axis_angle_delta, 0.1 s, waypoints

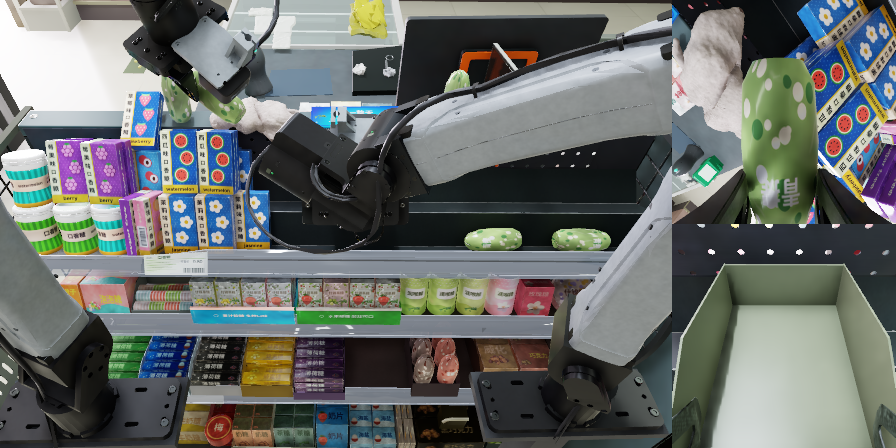R 242 -36 130, 76 -5 -65, -4 -100 2, 84. L 309 155 262, 33 -9 -94, -72 62 -32, 34. Camera -232 2 566, 69 -2 -72, -2 -100 1

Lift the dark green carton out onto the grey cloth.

right position: 0.3 0.7 -0.2; rotation: 0.51 0.04 0.86 1.3; gripper: 7.9
left position: -0.5 -1.3 1.1; rotation: -0.83 -0.16 -0.54 4.5; gripper: 2.8
